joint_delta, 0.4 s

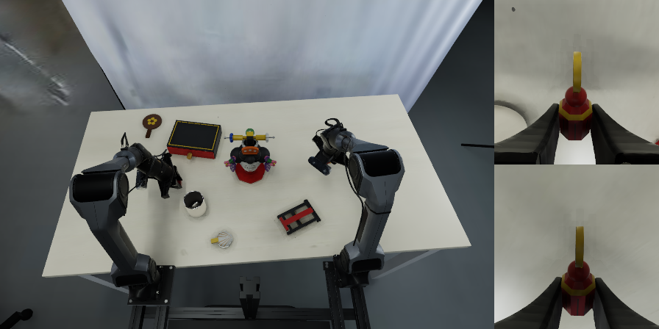R joints 5 114 -65 -24 36 -108, 393 -329 51, 23 -26 -94, 77 64 1, 21. L joints 5 107 -55 -32 47 -66, 322 237 50, 3 -33 -94, 100 4 2, 22. Camera -161 4 934, 53 -2 -85, -5 -100 -1

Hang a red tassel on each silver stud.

R531481495520508694487 L433484464574497545487
